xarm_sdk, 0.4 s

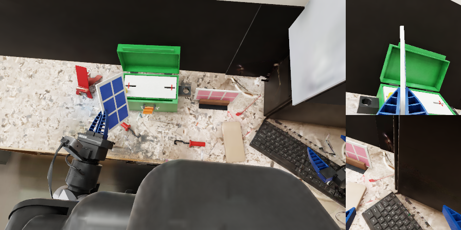R 242 -414 268, 74 32 -59, 41 -91 2, 102. L 294 246 228, 98 -19 9, -21 -90 37, 5. Camera 125 17 914, 26 2 -97, 8 -100 0
right.set_servo_cartesian([242.1, -414.1, 268.1, 178.0, -53.9, 25.6])
right.set_gripper_position(849)
left.set_servo_cartesian([294.3, 246.1, 228.1, 75.7, -67.6, 92.2])
left.set_gripper_position(42)

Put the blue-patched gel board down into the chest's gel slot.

right.set_gripper_position(850)
left.set_servo_cartesian([311.9, 213.9, 259.5, 106.7, -78.0, 51.1])
left.set_gripper_position(0)
